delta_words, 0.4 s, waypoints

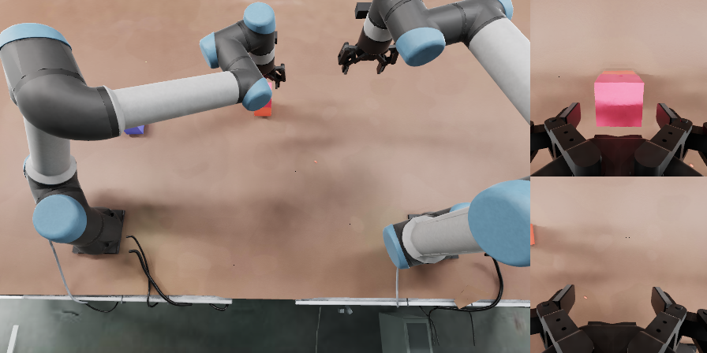R 257 773 564, 0 100 0, 100 0 0, 85. L -21 918 614, 0 100 0, 100 0 -1, 85. Camera 1060, -1 95 32, 100 1 0

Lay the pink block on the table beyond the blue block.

R right 0 close 1 L down 19 tipaway 0 open 1
